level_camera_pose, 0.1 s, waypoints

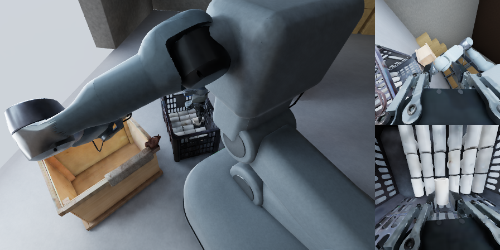R 63 809 755, 0 100 -1, -27 1 96, 33. L -142 509 683, 71 -16 68, 25 -85 -46, 48. Camera 906, 0 75 66, 100 1 0
R516702439500600499473501596033 L465627421571484568525415454048

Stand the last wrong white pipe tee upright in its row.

R516703440499600499472501596022 L465627421571485569526415455048
